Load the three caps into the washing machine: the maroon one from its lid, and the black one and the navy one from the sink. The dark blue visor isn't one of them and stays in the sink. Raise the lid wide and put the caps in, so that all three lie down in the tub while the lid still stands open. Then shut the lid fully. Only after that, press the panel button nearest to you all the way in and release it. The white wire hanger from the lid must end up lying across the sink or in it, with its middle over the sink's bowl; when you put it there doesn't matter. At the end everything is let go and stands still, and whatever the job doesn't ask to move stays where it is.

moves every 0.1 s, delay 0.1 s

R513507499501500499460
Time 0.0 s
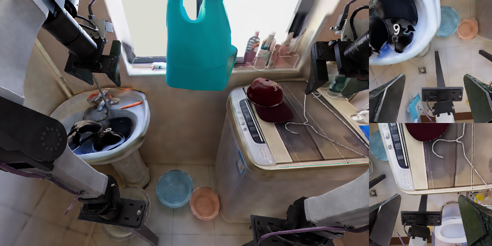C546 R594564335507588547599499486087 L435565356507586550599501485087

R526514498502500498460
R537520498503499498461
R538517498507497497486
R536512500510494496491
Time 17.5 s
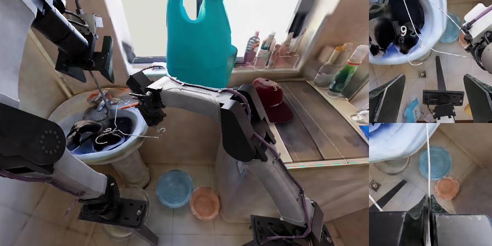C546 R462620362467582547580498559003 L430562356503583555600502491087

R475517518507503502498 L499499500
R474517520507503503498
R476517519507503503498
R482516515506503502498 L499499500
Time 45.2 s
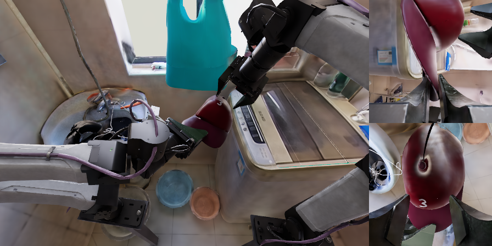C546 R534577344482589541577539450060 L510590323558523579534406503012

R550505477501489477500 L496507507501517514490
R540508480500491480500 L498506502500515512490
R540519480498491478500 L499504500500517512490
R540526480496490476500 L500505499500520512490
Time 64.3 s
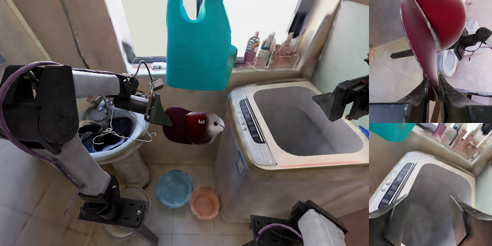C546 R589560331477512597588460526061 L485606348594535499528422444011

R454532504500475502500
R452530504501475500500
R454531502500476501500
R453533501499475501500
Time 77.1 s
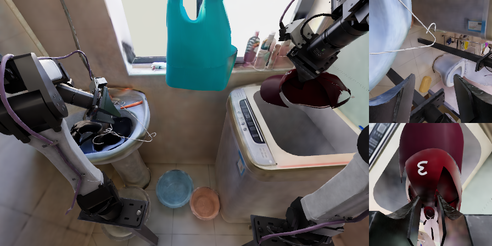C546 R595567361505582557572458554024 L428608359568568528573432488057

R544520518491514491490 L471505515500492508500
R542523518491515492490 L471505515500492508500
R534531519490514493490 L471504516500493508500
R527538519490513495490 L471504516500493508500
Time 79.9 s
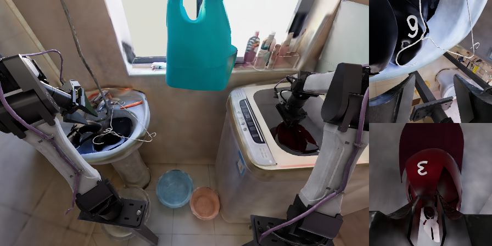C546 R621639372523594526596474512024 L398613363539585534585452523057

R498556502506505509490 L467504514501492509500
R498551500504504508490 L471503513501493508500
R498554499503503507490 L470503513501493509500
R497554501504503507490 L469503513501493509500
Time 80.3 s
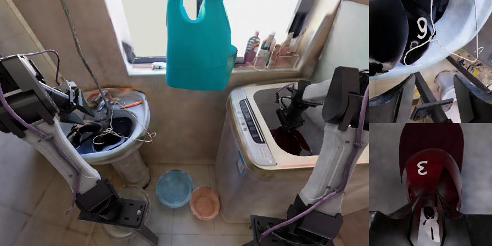C546 R622649371520593530597477505024 L394613364535587534585455528057

R497559501504504507490 L467504514501492509500
R497551499502503507490 L469503513501493508500
R496552498502503506490 L469503513501493509500
R495552499503504506490 L468503513501493509500
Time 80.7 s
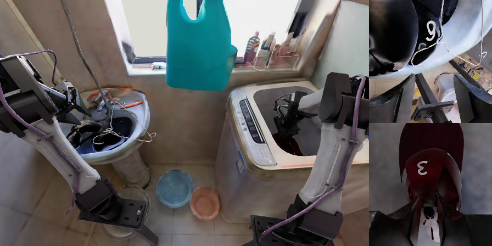C546 R622661371519593532598480500024 L390614364531589534585458532057

R494559498503504506490 L467503513501492510500
R494553496501503506490 L469503512502493509500
R493553493501503506490 L469504512501493509500
R493553494502503506490 L467503513501492509500
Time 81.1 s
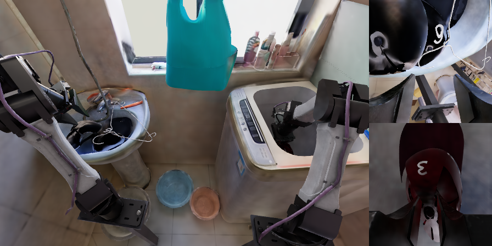C546 R622673370518593533598482495024 L387614365526590534585462537057

R493558494502504506490 L465504513501492509500
R492552493501503506490 L468503512501493509500
R491552491501503506490 L468503511501493509500
R492551493502503505490 L467503512501492510500
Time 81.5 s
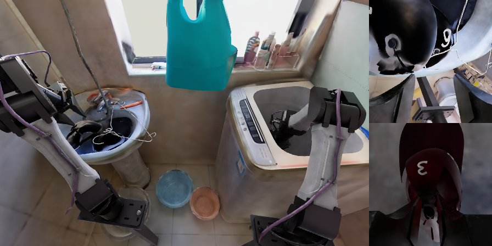C546 R621685369518592534598484491024 L382615365522592533584465541057

R491557493502504505490 L465503513501492510500
R491551491501503505490 L468503512502493509500
R491550492502503505490 L467503512502492509500
R492547497504503504490 L467503511501492510500
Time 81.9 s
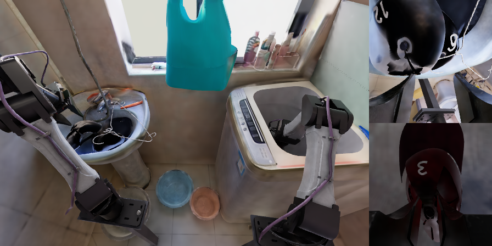C546 R619698366517593533598486487024 L379616366518593532583468545057

R493550498505503504490 L465503512501492510500
R492545496503503504490 L467503512502493510500
R491542495503502504490 L469503511502493509500
R492536497503502504490 L470502511502493509500
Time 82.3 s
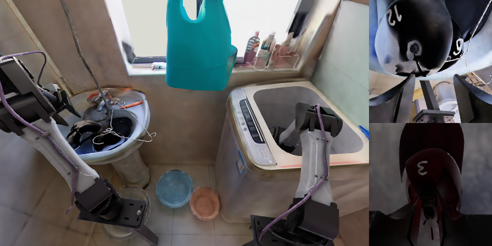C546 R618709364518592534598488483024 L375617366514594532582471549057

R493534499504501503490 L471502511502493509500
R492532496503501503490 L471502511502494508500
R491530494502501504490 L473501511502495508500
R491528494501500504490 L473501511502495508500
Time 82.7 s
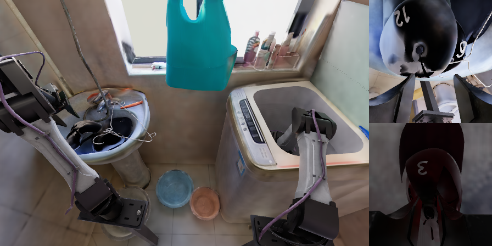C546 R618716364519591537597488479024 L373617366511594531581473552057

R491525495501500503490 L475501511502495508500
R491524495501499503490 L475501511502495508500
R491524493500499503490 L475501510503495507500
R491526492500500504490 L475501510503496507500
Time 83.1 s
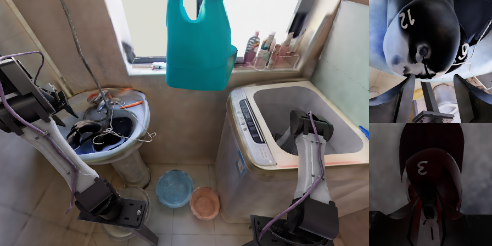C546 R618719364519591538597489478024 L372617366509595530581475554057

R491524492500500504490 L476501510503496507500
R491521492499499503490 L477500511503496507500
R491518493499499503490 L478500511503497507500
R492516493499499503490 L478500511503497507500
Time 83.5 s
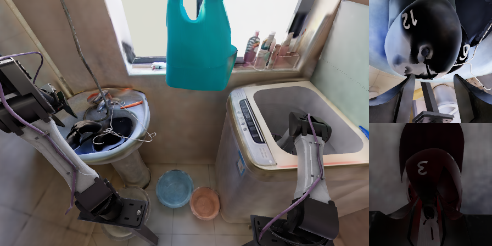C546 R617721364519591538597489477024 L371617366509595530580475554057

R493516492499499503490 L479501511503497507500
R492517492499498503490 L482501509502497506500
R492515492499498503490 L488500505501498504500
R494510494499498503490 L493499503501499503500
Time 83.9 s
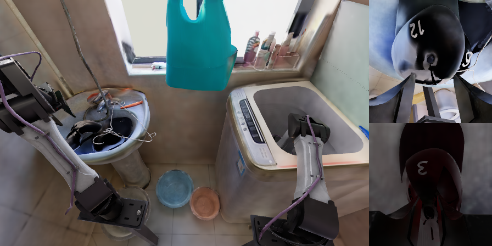C546 R617723363518591537597490477024 L367618368504595532580478556057

R497503499 L497499501
R499500502
R498500502
L502500499
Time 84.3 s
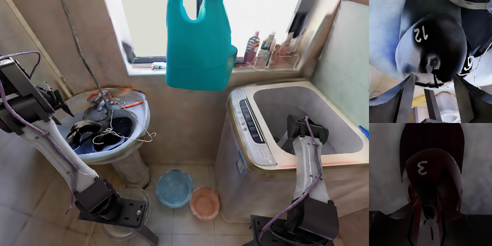C546 R615725362516591537597492478023 L365617369502594533580479556057

L502500499
R500501497 L502500499
R501501497
R501501497
R500501497
R500500498
R500500498
R501501497 L503514501
R500500497 L504524502500502499500
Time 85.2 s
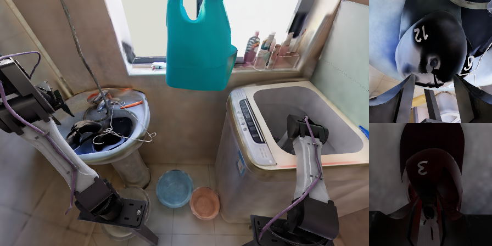C546 R615725363515591538597493478023 L365618369502595533580479556057

R500500498 L504524502
R499500498 L502520506502503501500
R499501498 L500518508502503501500
R499500498 L501518508502503501500
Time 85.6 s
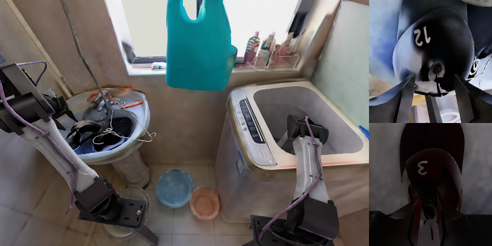C546 R615725363515591538597492479023 L366625367503595531580479556057

R500500498 L501517508502503501500
R500500498 L503518506501503500500
R499500498 L503515505501503499500
L503514506500503499500
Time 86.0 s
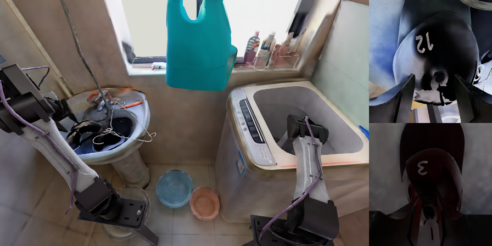C546 R615725363515591538597493479023 L366629368502595532580479556057

L503515506500503499500
L503518506500503499500
L504520506500503499500
L504519506501503499500
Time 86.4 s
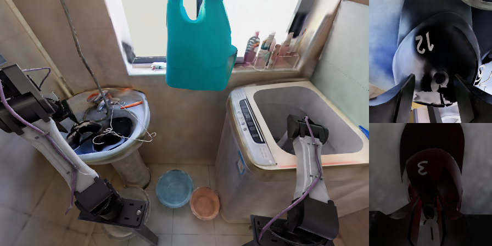C546 R615725362515591538597493479023 L366630368502595532580479556057

L503516507501503500500
L502513507501503500500
L502510508501503500500
L502510508501503500500
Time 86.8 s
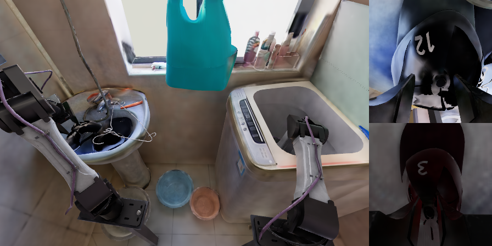C546 R615725362515592537597493479023 L367632367503595532580479556057

L502510508501503500500
L502509507501503500500
L502507506
L502503504
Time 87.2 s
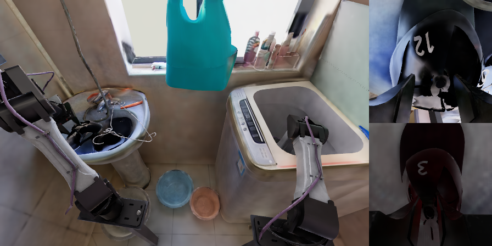C546 R615725362515592537597493479023 L366634369503595532581479555057

L502500502
L502499501
L502499501
L502499501
L502499500
L502499500
L502499500
L502499500
L502499500
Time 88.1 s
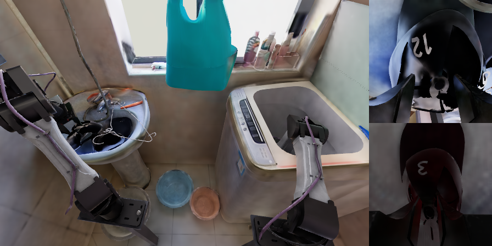C546 R615725362515592537597493479023 L366635369503595532582479554057

hold
hold
R501500501501501500538 L501499499500500499460
R501500501501501500538 L501499499500500499460
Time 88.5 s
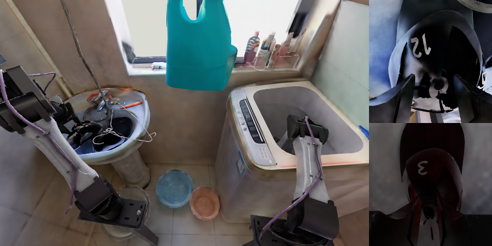C546 R615725362515592537597493479025 L367635370504594533582478554050

R501500501501500499533 L500499498499500500460
L499500496498499500476
L499500496498499500476
R502499502 L499500496498499500476
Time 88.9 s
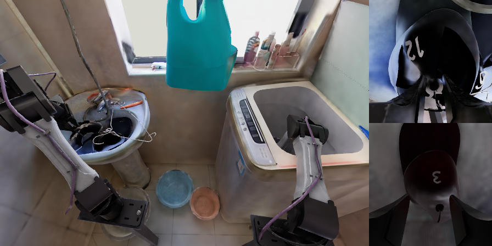C546 R615725361515592537597493479060 L367635370504594534582477553024

R502499503 L498500497
R501499502 L498500497
R501499502 L498499498
L498499498
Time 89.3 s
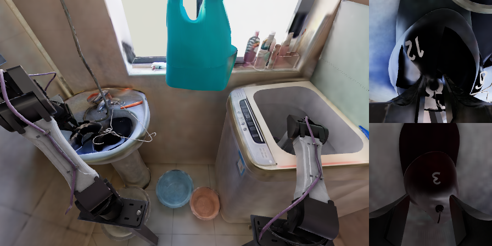C546 R615725362515591538597492479060 L367635370504594534582477553024

L498499498
R501485500499501501500 L498499498
R501470499 L498499498
R502455501498501502500 L498499498
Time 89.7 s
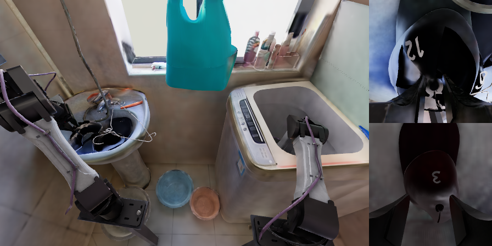C546 R614725360515592537597493479060 L367635370504594534582477553024

R505458511 L498499499
R508456516500501503500 L500494495497500500490
R506458509498502505500 L501488491495500499490
R503460501495502507500 L502485489494500498490
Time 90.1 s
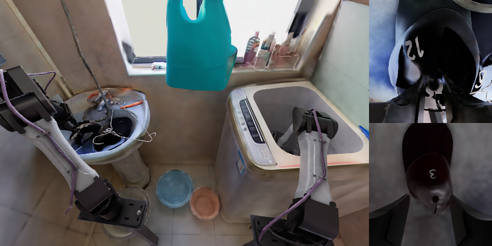C546 R616713364516591538597492478060 L367634370505594533582477553024

R501455500495502508500 L502482487493500498490
R500453500495502509500 L504482488493500498490
R496456498495502510500 L505483487493501497490
R494468496495502509500 L505487489495501497490
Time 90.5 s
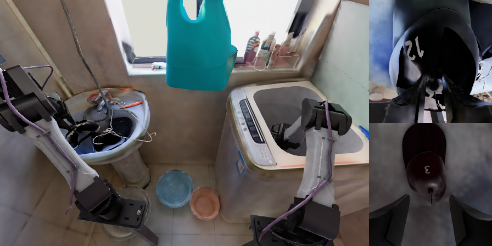C546 R619700365515592535597494477060 L367629367506596526581480555024

R491474494495502509500 L505489490495501497490
R490477493495502509500 L505491490496501497490
R492476496496502509500 L505491490496501497490
R494474500498502507500 L505492490496501498490
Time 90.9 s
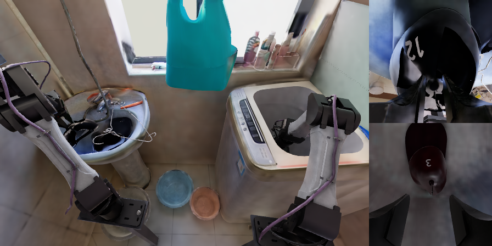C546 R619694364511594531597496476060 L368625366507597523581481556024

R496475502499502507500 L505492490496501498490
R496476503500501506500 L504494490496501498490
R496478503500501506500 L504494490496501498490
R496478503500501506500 L503494490496501498490
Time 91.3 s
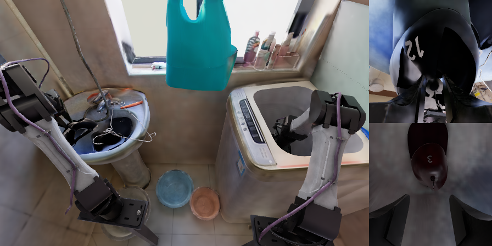C546 R618690364510595530597498475060 L368624365508597522581481556024

R496478504500502506500 L503495490496501498490
R497479504500502506500 L503495490496501498490
R497481505501502505500 L503497491497501499490
R498483506502501504500 L503497491497501499490
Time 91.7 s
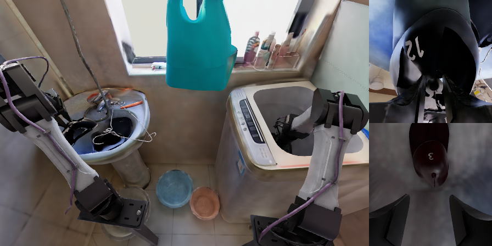C546 R618688363508595529597499475060 L369623365509598520580481556024

R498484507502501504500 L503498491497501499490
R498485506502501504500 L503498491497501499490
R498486506502501504500 L503498492497501499490
R498485506502501504500 L503498492497501499490
